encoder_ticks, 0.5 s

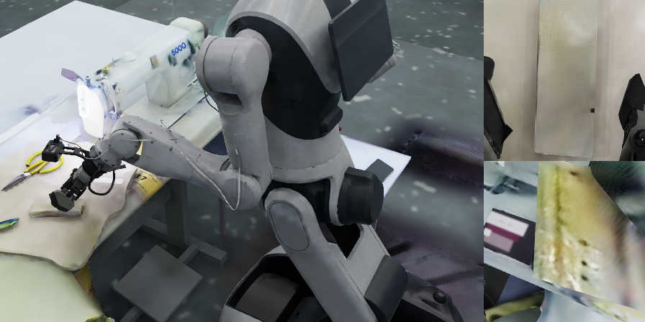R joints -104 -63 137 -113 -34 -46 64, 356 -454 440, 75 30 -59, 39 -92 4, 121. L joints 91 -92 -98 -110 103 20 -57, 413 410 334, 57 49 -66, 52 -84 -17, 79. Camera -577 1152 1353, 41 -67 -62, -85 -52 0
859,1334,3605,762,1666,1521,2773,121,3086,1004,928,796,3222,2278,1402,79

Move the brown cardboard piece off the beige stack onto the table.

859,1334,3605,762,1666,1521,2773,121,3068,1015,915,876,3186,2265,1471,39
